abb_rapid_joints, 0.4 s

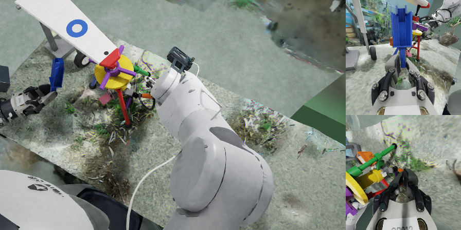R joints -154 90 117 -84 101 8 15, 496 18 95, 27 41 -87, -1 -90 -43, 0. L joints 127 -38 -80 -103 47 -25 35, 341 268 122, 80 -60 5, -59 -76 28, 12. Camera 176 -213 956, 30 17 -94, 48 -88 0
T_ROB_R: MoveAbsJ [-154.0,90.2,116.6,-83.9,101.0,8.1,14.7], vmax, fine, tool0;
T_ROB_R: g_MoveTo 0.0;
T_ROB_L: MoveAbsJ [126.8,-38.1,-79.9,-102.6,46.8,-25.1,35.0], vmax, fine, tool0;
T_ROB_L: g_MoveTo 12.4;

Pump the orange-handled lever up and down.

T_ROB_R: MoveAbsJ [-153.4,90.4,117.1,-84.2,101.2,8.4,14.6], vmax, fine, tool0;
T_ROB_L: g_MoveTo 0.0;
